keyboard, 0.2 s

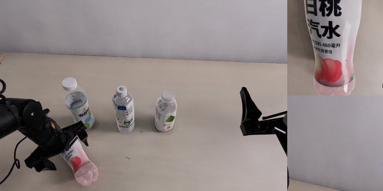R 253 324 269, -12 -8 99, 98 -15 10, 99. L -211 577 246, 17 98 3, 78 -15 61, 98. Camera 677, 0 79 62, 100 0 0

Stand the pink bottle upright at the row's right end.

L> d4 f27 s2
